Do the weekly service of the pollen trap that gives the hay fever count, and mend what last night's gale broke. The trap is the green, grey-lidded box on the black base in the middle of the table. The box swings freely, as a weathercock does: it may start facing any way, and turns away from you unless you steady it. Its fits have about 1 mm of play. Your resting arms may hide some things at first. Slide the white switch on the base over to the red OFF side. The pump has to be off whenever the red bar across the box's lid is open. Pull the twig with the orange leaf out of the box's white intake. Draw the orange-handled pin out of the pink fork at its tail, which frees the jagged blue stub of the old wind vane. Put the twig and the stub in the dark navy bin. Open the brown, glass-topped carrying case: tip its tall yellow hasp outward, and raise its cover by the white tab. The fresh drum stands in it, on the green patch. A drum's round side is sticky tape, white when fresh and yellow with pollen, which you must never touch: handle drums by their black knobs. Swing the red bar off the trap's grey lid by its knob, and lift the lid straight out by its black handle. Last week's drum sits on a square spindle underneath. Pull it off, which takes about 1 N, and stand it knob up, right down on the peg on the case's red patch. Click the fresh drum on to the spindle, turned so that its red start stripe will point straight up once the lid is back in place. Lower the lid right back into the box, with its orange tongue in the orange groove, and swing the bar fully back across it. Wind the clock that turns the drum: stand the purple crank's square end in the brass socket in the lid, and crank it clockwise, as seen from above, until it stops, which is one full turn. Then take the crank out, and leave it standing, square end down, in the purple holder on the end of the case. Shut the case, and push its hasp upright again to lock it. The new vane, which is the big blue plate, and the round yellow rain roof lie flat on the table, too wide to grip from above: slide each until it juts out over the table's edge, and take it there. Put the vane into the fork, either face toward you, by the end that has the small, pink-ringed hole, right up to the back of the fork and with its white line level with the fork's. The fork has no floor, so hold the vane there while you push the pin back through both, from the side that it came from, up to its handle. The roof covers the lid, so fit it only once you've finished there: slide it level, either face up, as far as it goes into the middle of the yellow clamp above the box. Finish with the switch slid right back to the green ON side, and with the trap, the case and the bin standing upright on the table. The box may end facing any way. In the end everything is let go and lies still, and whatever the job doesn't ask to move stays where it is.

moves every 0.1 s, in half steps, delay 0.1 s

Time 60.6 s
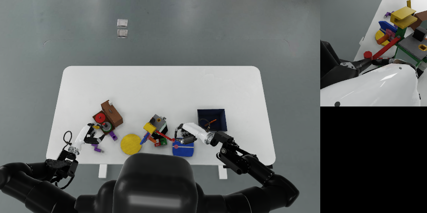C568 R510770319416549476474503597000e602720256 L425772327591527533465504594034e374696265

R489504487 L530500494502502500500e497520486
R487504487 L530498498e496522480
R485504485 L523510488
R483502485 L528506494500498500500
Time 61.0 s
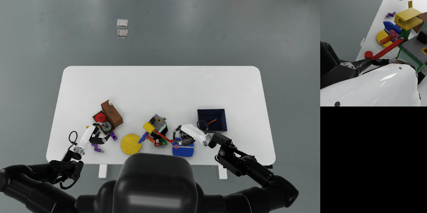C568 R508770317416549476474503597000e602721256 L431771327591526532466502594034e374700262

R483502487 L530506494e497538464
R483502487 L523520482
R483502487 L527510490498500498500
R485502489 L525506492
